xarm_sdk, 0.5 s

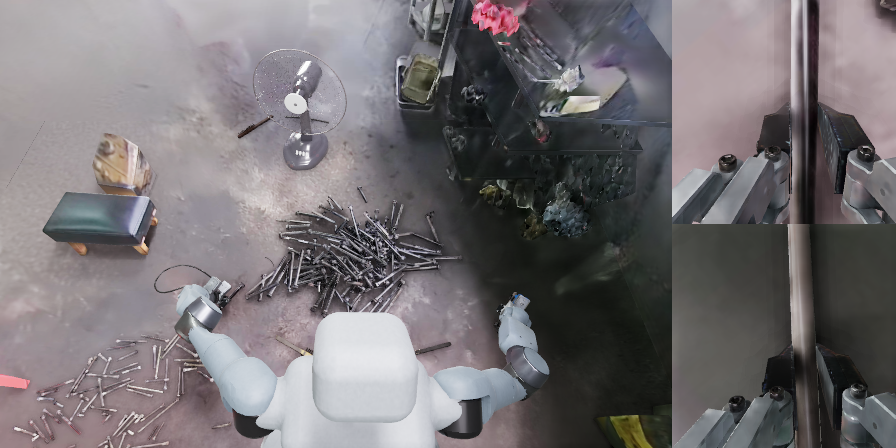R 438 -690 12, 40 -31 -86, -61 -79 0, 15. L 488 526 12, 32 -16 -93, -60 -79 -7, 16. Camera -87 37 1600, 52 1 -85, 0 -100 -1
right.set_servo_cartesian([437.7, -690.1, 12.0, 179.9, -30.2, -37.4])
right.set_gripper_position(125)
left.set_servo_cartesian([488.2, 526.1, 12.2, -175.5, -20.3, -38.8])
left.set_gripper_position(133)

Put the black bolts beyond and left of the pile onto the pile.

right.set_servo_cartesian([447.1, -663.0, 84.1, 180.5, -30.1, -34.6])
right.set_gripper_position(0)
left.set_servo_cartesian([492.0, 507.0, 76.1, -176.3, -20.5, -37.3])
left.set_gripper_position(0)
